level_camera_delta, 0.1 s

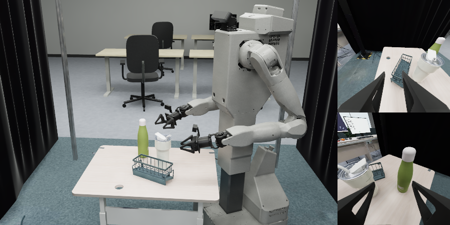R -54 796 1946, -77 25 -58, -59 3 81, 89. L 73 761 1570, -96 24 13, 12 -6 99, 40. Camera 1012, 0 34 94, 100 0 0

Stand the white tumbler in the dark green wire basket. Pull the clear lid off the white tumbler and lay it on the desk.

R508522489498489502499 L492506520502518504501
